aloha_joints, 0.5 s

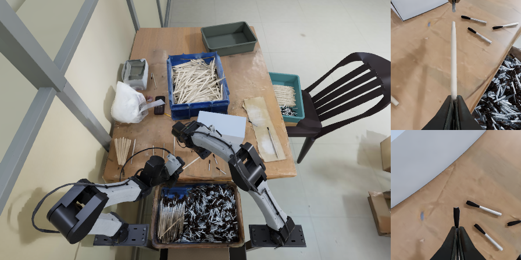R joints 47 135 116 -75 25 98, 354 -38 66, 26 -35 -90, -78 -63 2, 4. L joints -35 83 21 23 13 9, 257 83 55, 49 -62 -61, -78 -63 2, 5. Camera -98 -2 952, 54 2 -84, 1 -100 -2
[-0.609, 1.446, 0.370, 0.395, 0.231, 0.160, 0.05, 0.816, 2.359, 2.023, -1.313, 0.444, 1.719, 0.04]

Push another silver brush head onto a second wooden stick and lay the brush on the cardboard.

[-0.611, 1.423, 0.379, 0.382, 0.224, 0.161, 0.00, 0.815, 2.359, 2.030, -1.314, 0.456, 1.722, 0.00]
